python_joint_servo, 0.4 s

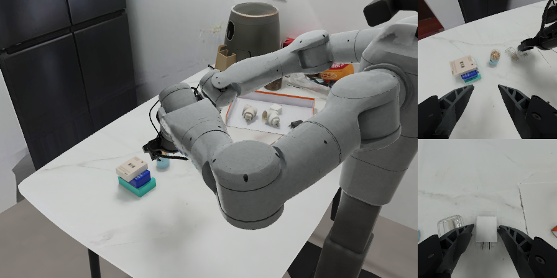R joints -20 -84 -3 -59 134 16 -65, 558 5 27, 42 -8 -91, -18 -98 0, 52. L joints 16 -14 -6 -109 -94 51 14, 465 262 148, 45 -22 -86, -43 -90 1, 49. Camera -123 860 817, 48 -65 -59, -80 -59 0
right.servo_j([-0.349, -1.469, -0.045, -1.021, 2.337, 0.271, -1.138])
right.gripper.move(0.052)
left.servo_j([0.283, -0.249, -0.112, -1.908, -1.648, 0.886, 0.247])
left.gripper.move(0.049)

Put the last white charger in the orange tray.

right.servo_j([-0.360, -1.488, -0.055, -0.971, 2.323, 0.287, -1.102])
right.gripper.move(0.020)
left.gripper.move(0.050)
